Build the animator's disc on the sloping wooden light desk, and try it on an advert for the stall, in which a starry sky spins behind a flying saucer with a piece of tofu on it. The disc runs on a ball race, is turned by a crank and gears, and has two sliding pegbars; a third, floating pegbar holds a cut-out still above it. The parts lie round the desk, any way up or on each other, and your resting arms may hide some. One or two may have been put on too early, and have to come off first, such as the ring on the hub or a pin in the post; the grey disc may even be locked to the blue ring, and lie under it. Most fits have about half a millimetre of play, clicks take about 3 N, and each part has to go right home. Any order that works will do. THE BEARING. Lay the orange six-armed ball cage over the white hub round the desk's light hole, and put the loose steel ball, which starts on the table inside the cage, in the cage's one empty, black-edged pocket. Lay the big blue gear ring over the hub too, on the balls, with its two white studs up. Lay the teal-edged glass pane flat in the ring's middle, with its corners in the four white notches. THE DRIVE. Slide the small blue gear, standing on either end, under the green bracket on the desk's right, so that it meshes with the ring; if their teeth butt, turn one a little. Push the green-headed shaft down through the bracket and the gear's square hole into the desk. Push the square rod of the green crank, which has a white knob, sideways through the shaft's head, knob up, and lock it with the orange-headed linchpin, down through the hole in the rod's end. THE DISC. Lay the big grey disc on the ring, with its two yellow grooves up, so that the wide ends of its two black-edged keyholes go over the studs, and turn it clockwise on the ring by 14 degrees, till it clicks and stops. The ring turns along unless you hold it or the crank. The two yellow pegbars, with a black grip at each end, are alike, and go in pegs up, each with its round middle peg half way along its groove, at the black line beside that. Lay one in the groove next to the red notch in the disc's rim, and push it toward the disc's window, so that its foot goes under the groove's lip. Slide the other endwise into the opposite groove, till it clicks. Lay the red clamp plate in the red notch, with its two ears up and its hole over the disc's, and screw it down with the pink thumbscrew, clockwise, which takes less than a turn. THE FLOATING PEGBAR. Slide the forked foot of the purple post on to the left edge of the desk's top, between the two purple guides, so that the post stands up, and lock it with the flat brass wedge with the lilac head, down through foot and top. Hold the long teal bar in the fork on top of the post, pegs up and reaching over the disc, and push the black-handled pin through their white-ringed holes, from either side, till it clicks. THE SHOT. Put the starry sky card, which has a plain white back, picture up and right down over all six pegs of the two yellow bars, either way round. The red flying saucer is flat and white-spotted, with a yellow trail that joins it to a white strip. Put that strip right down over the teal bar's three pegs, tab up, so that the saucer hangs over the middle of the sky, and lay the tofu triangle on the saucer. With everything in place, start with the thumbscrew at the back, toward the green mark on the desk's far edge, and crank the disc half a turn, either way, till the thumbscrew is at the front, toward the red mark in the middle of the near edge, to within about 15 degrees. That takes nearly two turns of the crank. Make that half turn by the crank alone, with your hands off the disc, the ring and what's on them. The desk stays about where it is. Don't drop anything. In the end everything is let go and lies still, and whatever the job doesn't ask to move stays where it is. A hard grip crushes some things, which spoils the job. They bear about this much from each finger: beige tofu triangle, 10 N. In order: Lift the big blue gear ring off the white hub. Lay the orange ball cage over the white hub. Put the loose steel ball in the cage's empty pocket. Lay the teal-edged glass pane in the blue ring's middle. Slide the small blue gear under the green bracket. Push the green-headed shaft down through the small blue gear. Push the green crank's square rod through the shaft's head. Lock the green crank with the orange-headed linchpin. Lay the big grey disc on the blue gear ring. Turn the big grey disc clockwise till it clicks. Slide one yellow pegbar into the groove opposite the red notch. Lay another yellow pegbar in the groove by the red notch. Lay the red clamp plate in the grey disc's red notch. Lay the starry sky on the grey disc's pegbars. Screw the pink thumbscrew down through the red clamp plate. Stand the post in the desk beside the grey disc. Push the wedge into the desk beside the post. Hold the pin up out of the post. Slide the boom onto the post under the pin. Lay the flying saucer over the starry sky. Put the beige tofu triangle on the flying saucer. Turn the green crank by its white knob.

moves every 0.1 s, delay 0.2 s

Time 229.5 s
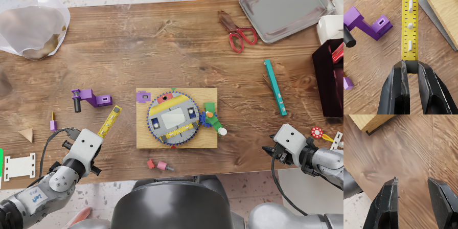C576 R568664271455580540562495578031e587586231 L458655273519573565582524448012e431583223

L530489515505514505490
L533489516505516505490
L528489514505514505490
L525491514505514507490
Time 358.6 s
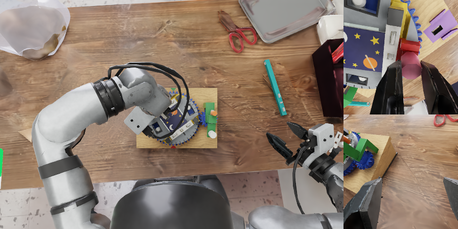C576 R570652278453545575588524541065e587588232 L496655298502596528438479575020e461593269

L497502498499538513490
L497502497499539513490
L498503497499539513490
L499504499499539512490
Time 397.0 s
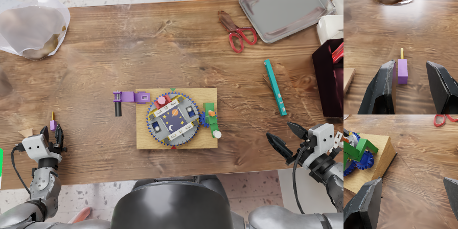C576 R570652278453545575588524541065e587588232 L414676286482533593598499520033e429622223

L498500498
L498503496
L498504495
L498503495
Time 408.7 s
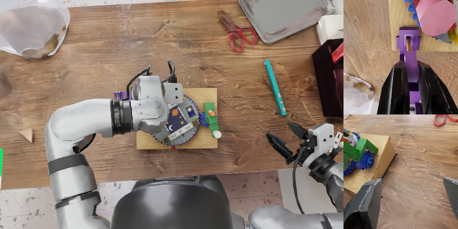C576 R570652278453545575588524541065e587588232 L483655301479594525503526404012e461602270

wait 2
L500501500
L500503500
L500504501
L501504502
L501505501
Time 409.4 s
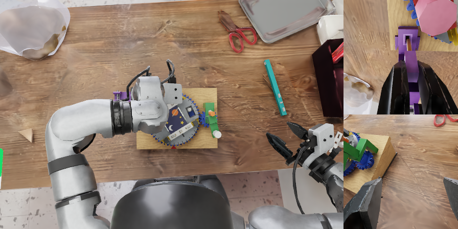C576 R570652278453545575588524541065e587588232 L482656301479594525503527404012e461602270

L501505501
L502505502
L501506502
L501506502
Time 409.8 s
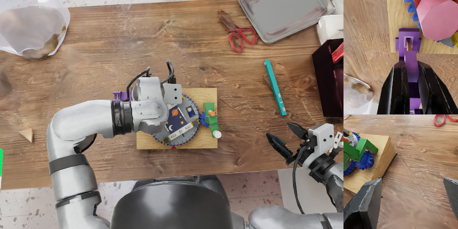C576 R570652278453545575588524541065e587588232 L482657301479594526503527404012e461604270

L501506501
L501505501
L501505501
L501506501
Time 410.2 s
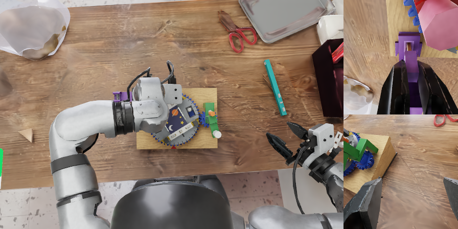C576 R570652278453545575588524541065e587588232 L483659302479594526503527404012e461605270

L501506501
L500506501
L500506501
L500506501
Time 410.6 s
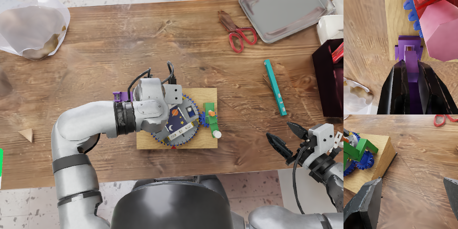C576 R570652278453545575588524541065e587588232 L483661302479594526502527404012e462607270

L500506501
L500506501
L500505501
L500503500
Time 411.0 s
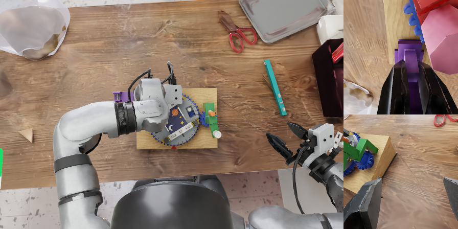C576 R570652278453545575588524541065e587588232 L483663303479594526502527404012e462608270

L500503500
L499503500
L500503500
L500503500
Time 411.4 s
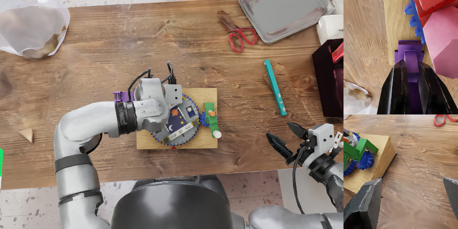C576 R570652278453545575588524541065e587588232 L483663303479594525503527404012e462608270

L499503500
L500500500
hold
hold
hold
L500500500500500500514
L500500500500500500513
L500500500500500500509
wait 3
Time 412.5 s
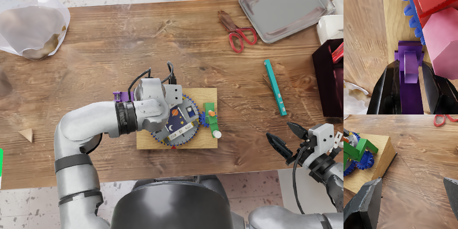C576 R570652278453545575588524541065e587588232 L483663303479594525503526404023e462607270

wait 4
L502488497
L503475493
R491489503499498502500 L502463492504498496500
R481478505499497503500 L500460493508496492500
R469475507497492505500 L500469495510495490500
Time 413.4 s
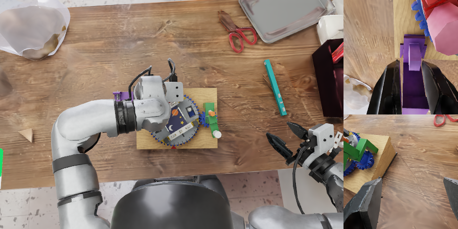C576 R570651279453546575588524541065e587587231 L483655303479594529504530405023e461602270

R461480506496488506500 L502481493510495490500
R461483507495486507500 L503493486506495490500
R459486507495484506475 L501494489508495489506
R458488508496482505475 L501493492511495489506
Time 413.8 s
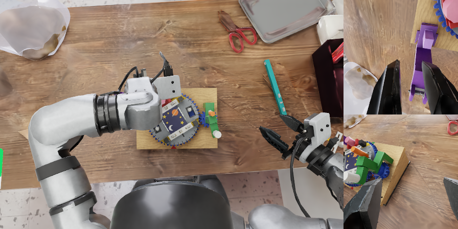C576 R559642281442545568582530549065e585582229 L482646303487590542513544411023e456594268

R466491507497485504487 L501495492509496490500
R465493507498483502500 L502495491509496490500
R462494508498481501500 L502494493512496489500e481494488
R469494507499484500500 L502497492509497490500e485491489
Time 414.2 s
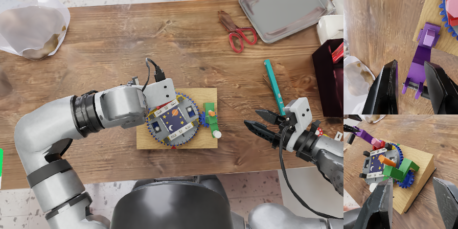C576 R547639283429545554570537561042e585582230 L480643302492583555524555420028e450594265

R470496507500484497500 L501500490509496490500
R466496509502482496500 L500502490511495489500
R471496508502485496500 L500501491508496491500
R473498509503486494500 L500501491510497491500
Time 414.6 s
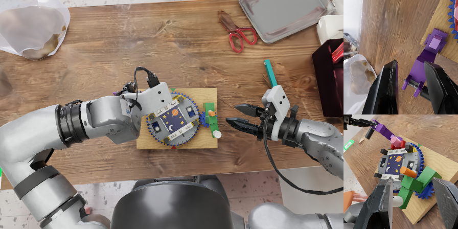C576 R534638285418545536554539575042e586586236 L480641300498574568535564432028e444594261

R468498510505484493500 L499500491512495490500
R473497509505486495500 L499501492509496491500e489505490
R475498511506487493500 L500498494512496491500
R469499512508485491500 L497500492514495490500
